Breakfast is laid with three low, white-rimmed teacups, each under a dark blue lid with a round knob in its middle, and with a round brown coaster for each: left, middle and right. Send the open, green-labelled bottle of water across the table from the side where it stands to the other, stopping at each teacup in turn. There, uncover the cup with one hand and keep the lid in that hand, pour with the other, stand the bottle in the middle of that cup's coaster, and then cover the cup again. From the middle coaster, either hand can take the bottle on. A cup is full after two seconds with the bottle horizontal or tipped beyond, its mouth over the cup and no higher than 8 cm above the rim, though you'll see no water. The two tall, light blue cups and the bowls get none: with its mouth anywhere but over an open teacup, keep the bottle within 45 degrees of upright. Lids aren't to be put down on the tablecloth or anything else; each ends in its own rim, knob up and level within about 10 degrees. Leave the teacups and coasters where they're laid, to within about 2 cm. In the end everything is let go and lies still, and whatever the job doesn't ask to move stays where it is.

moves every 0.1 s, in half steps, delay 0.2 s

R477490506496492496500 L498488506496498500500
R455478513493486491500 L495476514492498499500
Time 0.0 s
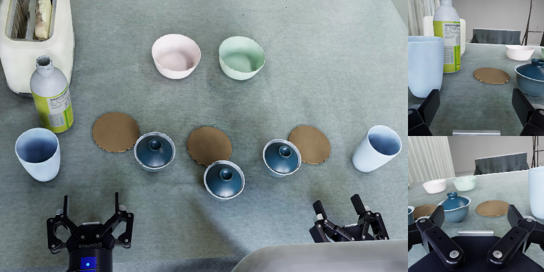C557 R595692343475500597596513524089e610657234 L478699342491506599401505491088e487659233

R441470514493482489500 L493464517490498501500
R435472515491480489500e531502510 L491460517488496501500
R435474517491480489500e537504519 L493458517488496501500
R435476517493478487460 L490458523488496501500e476498504
R432478519493480489460 L486456527488494501500e473500514
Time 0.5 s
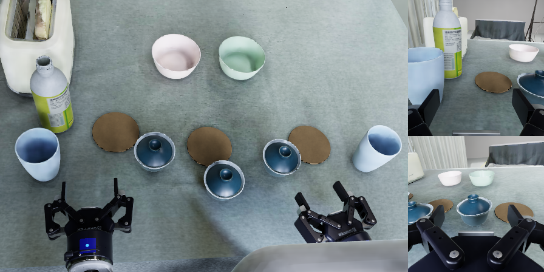C557 R583688346463511592593508536089e612658236 L477692346489515598401504488088e487659232

R432478519493480489467 L489452533488496501500
R430482519491480489486e511514545 L485456537490494499500
R430486521491480489496e512514553 L479458540490492499500
R430488521493480489500 L477460542490492501500
R430488523493480489500 L475466544492490501500
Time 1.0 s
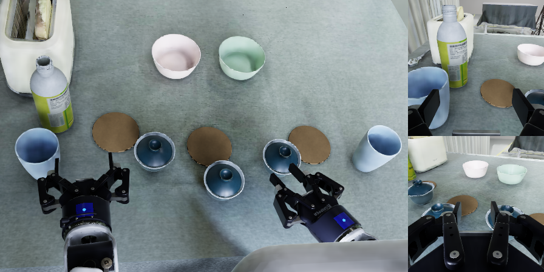C557 R565684350449525582585503552045e614660244 L473682353483529594402502482088e483659236

R428492521493480489500 L472476546492490499500
R428494523493480489500 L472478548492490499500
R457494515496488494500e506504549 L482484531496492500500
R457492515496488496500e508502553 L480490531498492500500
R443502514491482489500 L471500538496490498500
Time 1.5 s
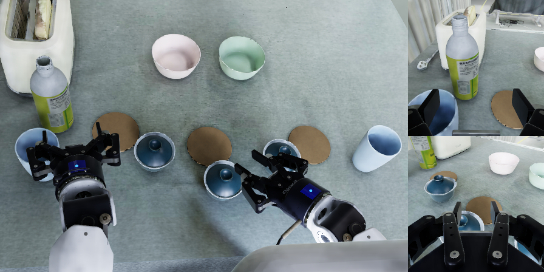C557 R548683354439536570575500566045e611663258 L467676364476537590404500474088e481661249

R428494521493480489500 L466494548496488498500
R455492515496488494500 L480496529498492500500
R457494515496488494500e494494554 L486496521500494500500
R441502516493484491500e488490573 L482502523496494500500e490496529
R432496523493480489500 L480500529498492500500e487494537
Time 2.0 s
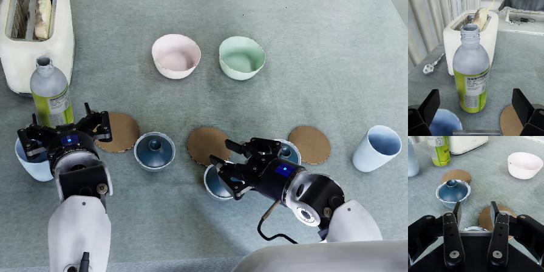C557 R535683358434546559566499575045e608663271 L461676371469540586406500466088e481661259

R457494515494488494500 L487498519
R455498515498492496500 L497498508
R445512514494490494500e478482556
R441506516496488494500e479478563
R459504517498492494500
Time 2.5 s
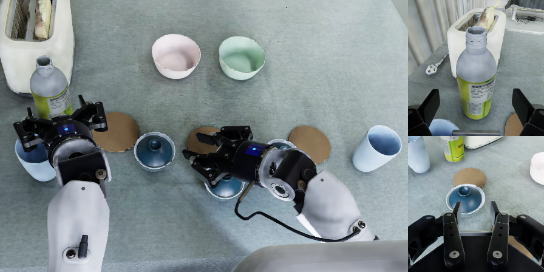C557 R521685361431554548557501582045e602661285 L458677375466542584407500462088e480660264

R463504511
R469508508
R475508508e498486530
R481506507500498500500e506486533
R489506509
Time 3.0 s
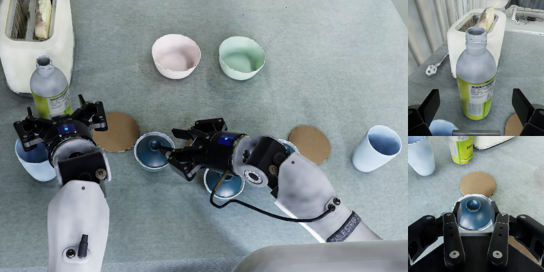C557 R511687364430557543553501585045e597657294 L458677375466542584407500462088e480660264

R492504505
R490502503
R490502503e502490520
R490502503e504488524
R494504506
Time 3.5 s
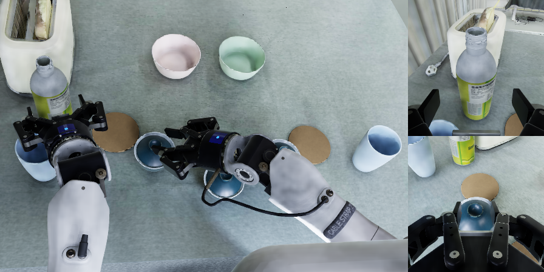C557 R508689365430557543552501585045e596655299 L458677375466542584407500462088e480660264

R494502504
R496500502
Re503494510
Re503496508
R502498504
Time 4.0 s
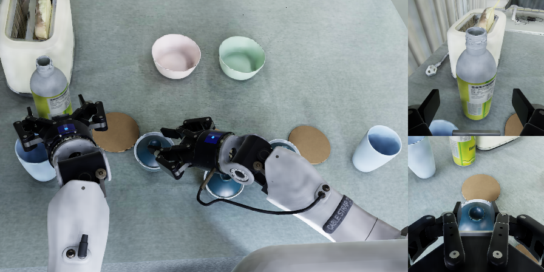C557 R507690365430557543552501585045e596654301 L458677375466542584407500462088e480660264

hold
hold
hold
R496508502 L490510521
R490514505 L483520543
R488514505 L478522556
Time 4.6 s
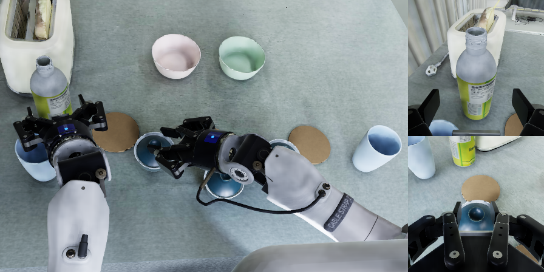C557 R507690365430557543552500585045e597653302 L458677376466542584407500462088e479660265

R490514505e493488517 L475524560
R494508504e500488520 L485512539
R500508506 L490508529
R498512506 L487516535
R498508502500498498460 L492510525500500498460
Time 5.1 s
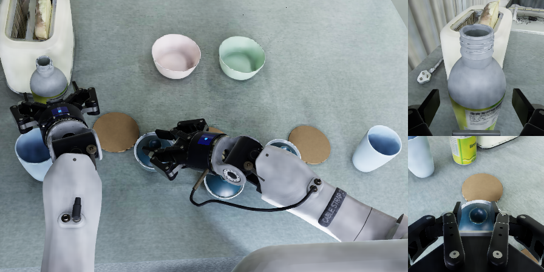C557 R504693366430557543552501585045e595651305 L453683388465542584407500462088e479658276

R496500500500498500460 L499500510500500498460
R500500500500500500469 L502500500500500500460
R500500500500500500474 L502500498498500500460
R500500500500500500474 L502502500498500500460
R500500500500500500474 L500502500500500500460
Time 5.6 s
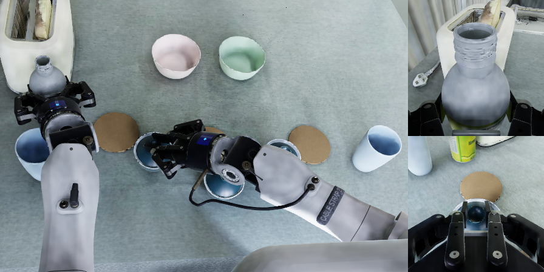C557 R504695367430557543552500585026e594651305 L452684391466542584407500462066e479656280

R504478498 L500494500
R508456497 L502488498
R528448498 L500482498
R546450498e560498509 L500482498500500502490
R548460500e557496510 L500482498
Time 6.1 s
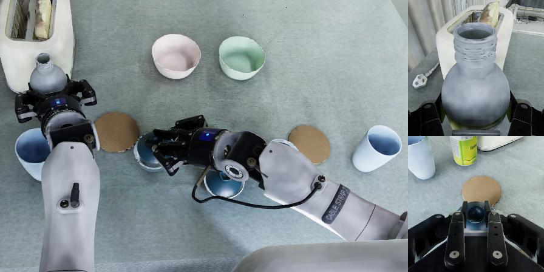C557 R505689366430557542551500586026e597651306 L452683392466542584407500462066e479656280

R548462500 L502482496502500504490
R546462498 L502482496502500506490
R546468500 L504484496
R536476499 L502486498502500504490
R528480500 L500490498
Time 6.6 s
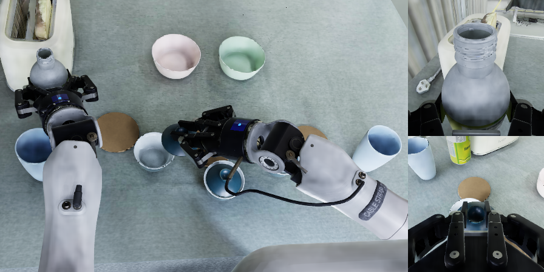C557 R517678365430557542551500586026e610651307 L453678391465540584407498462066e478656279

R522484500 L502492496502500504490
R520486500 L502492496
R518490499 L502496498
R514492501 L500496498
R512494501 L500496498500500502490
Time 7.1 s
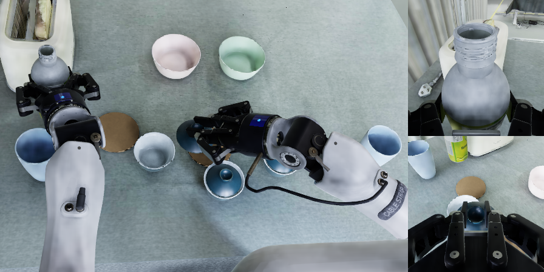C557 R523673364430557542551500586026e616650306 L454676391464538585407496462066e478657279

R510494501
R510494501 L500498498
R510492501 L500496498500500502490
R510494501
R506498500
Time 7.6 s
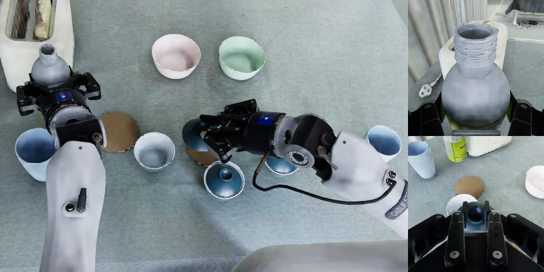C557 R525672364430557542551500586026e618650306 L454675391464538585407496462066e478657278

hold
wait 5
L510500495500502506490
L519500489499506510490
L540504481497512518490
L554506472496516526490
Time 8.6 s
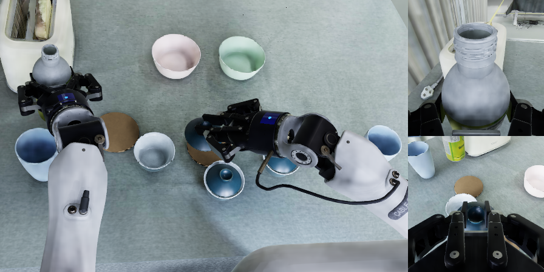C557 R526671364430557542552500586026e619650306 L455674390463536586407492463066e478657277

L563508467494518528490
L563508465494518530490
L540506479497512518490
L540508477497512518490
L552502472496516528490
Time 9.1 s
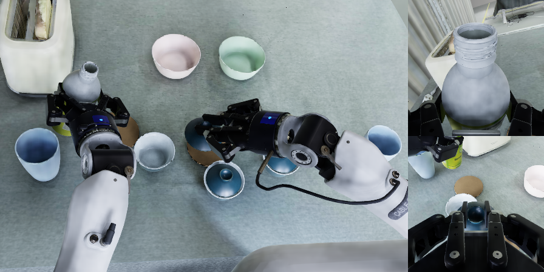C557 R526671364430557542552500586026e619650306 L469675383468532589408469477066e478659269

L542508477495512516490
L540506479495512516490
L554504472496516528490
L544506477497512518490
L538508481495512518490
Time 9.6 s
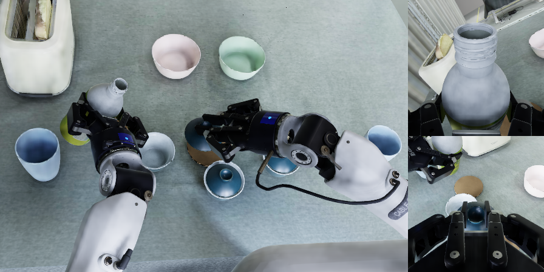C557 R526671364430557542552500586026e619650306 L480675377472529592414451489066e477660264

L544506479496518530490
L533514488496520532490
L512518501496520532490
L497514508497520534490
L493512512497518534490
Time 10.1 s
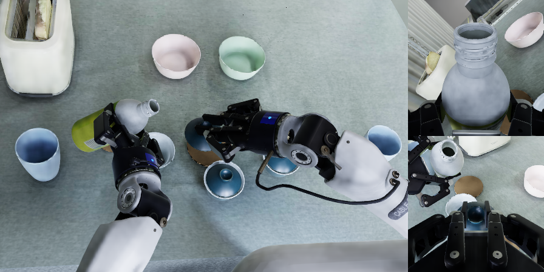C557 R526671364430557542552500586026e619650306 L490678373479526594427431503066e474659261

L491512513497518534490
L491510513498520532490
L491510513498518532490
L493510515497518534490
L495510516497520534490
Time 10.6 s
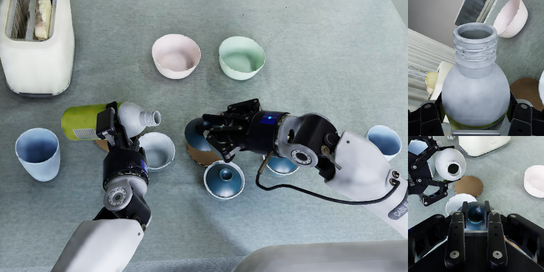C557 R526671364430557542552500586026e619650306 L488682375489524596454413516066e466656264

L495508516497518534490
L497508516497518534490
L501508516498520532490
L499508516498518532490
L501506516497518534490
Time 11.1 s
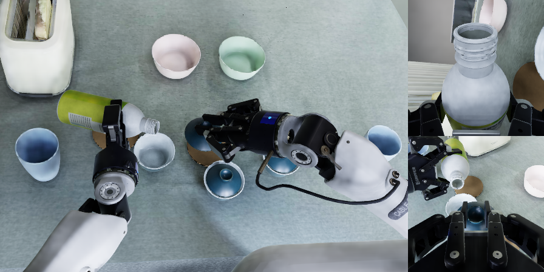C557 R526671364430557542552500586026e619650306 L488685378498525597486404524066e460652269

L505504516497518534490
L505502516498518532490
L505502514498516528490
L503500514500514524490
L503498510501508516490
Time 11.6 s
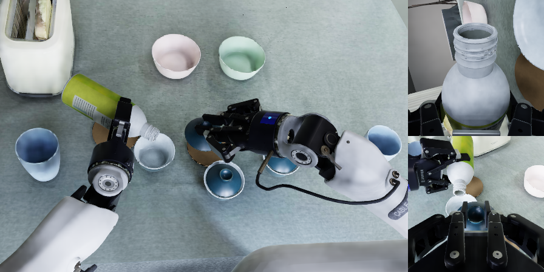C557 R526671364430557542552500586026e619650306 L489688381507528596519406527066e456648274

L500496506503502508490
L500494504504500504490
L498494502504500504490
L500494502504500506490
L500494502504498504490
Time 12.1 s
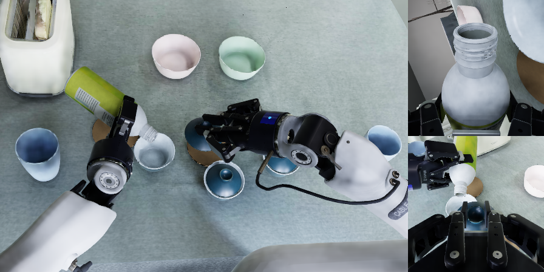C557 R526671364430557542552500586026e619650306 L490688382508528596531408524066e455646276

L500494504504500504490
L502494502504500504490
L502494504504500504490
L502494502504500504490e493488515
L502494502504500504490e491488517
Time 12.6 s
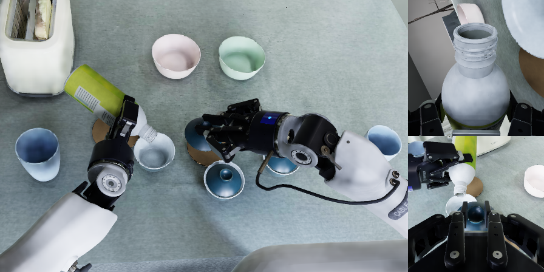C557 R526671364430557542552500586026e619650306 L490687382507525596536409521066e455646276

L498492506504500506490
L500492506506500506490
L500494504506500506490
L502494502
L502494502504500504490
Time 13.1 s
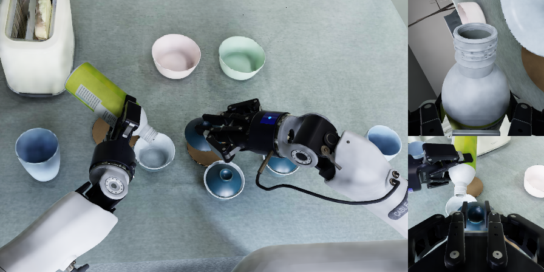C557 R526671364430557542552500586026e619650306 L490686381506523597540410518066e454645278

L502496502e495490514
L500498504e495490514
L498494506
L498494504
hold
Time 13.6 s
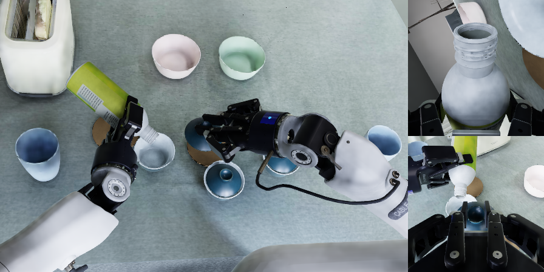C557 R526671364430557542552500586026e619650306 L490686382506521598542411517066e454644280

hold
hold
hold
hold
hold
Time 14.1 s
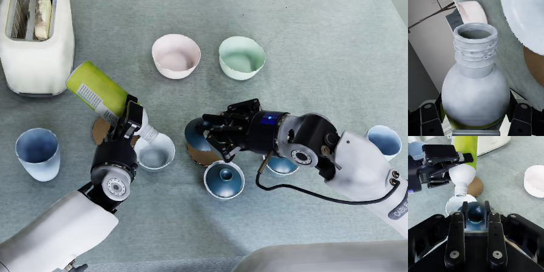C557 R526671364430557542552500586026e619650306 L490685382506521598542411517066e453644280

hold
L500504500495500492490
L498510502491500485490
L496508502488498477490
L494512500484496471490
L494504494488492467490
L495498490493488465490
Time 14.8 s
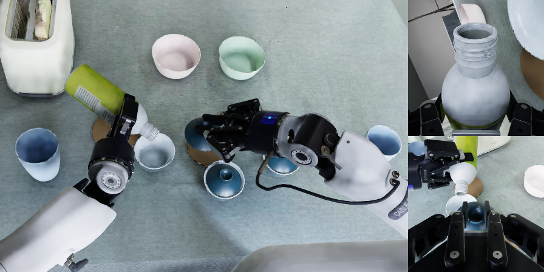C557 R526671364430557542552500586026e619650306 L490687382508528596529408524066e453644279

L497496490493488465490
L499494490493490465490
L501490488495488465490
L501490488492488467490
L503492488493488465490
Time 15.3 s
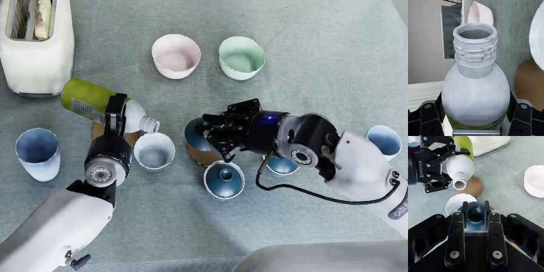C557 R526671364430557542552500586026e619650306 L489685380508532594496406533066e453645276

L505490488495488465490
L509490487493488465490
L511488487493488465490
L511486487495488465490
L513488487493488465490
